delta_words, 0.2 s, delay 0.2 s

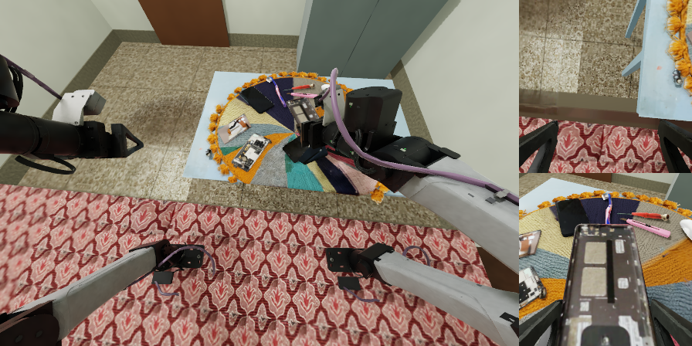R 147 351 294, -28 55 79, 95 1 33, 74. L -345 296 191, 2 90 44, 100 -2 1, 86. Camera 459, -2 93 36, 100 2 0

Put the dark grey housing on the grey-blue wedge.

R left 36 up 7 away 24 tipnear 3 cw 5 close 4 L right 0 tipaway 0 open 1
